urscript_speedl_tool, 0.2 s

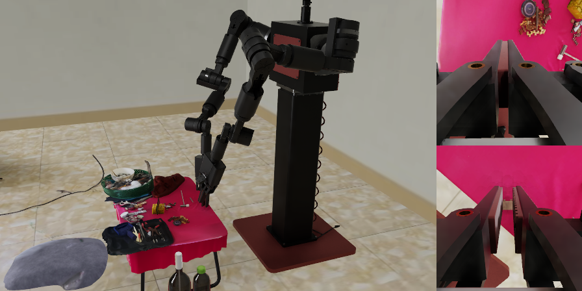R -59 924 1768, -2 100 -6, -90 1 43, 10. L -66 797 1561, -25 91 34, -52 -42 75, 0. Camera 956, 0 34 94, 100 0 0

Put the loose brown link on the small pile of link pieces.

speedl(in_tool([0.055, 0.141, -0.088, -0.07, 0.18, 0.31]), a=5) # right
rq_move(232) # right
speedl(in_tool([0.000, 0.000, 0.000, 0.00, 0.00, 0.00]), a=5) # left
rq_move(255) # left
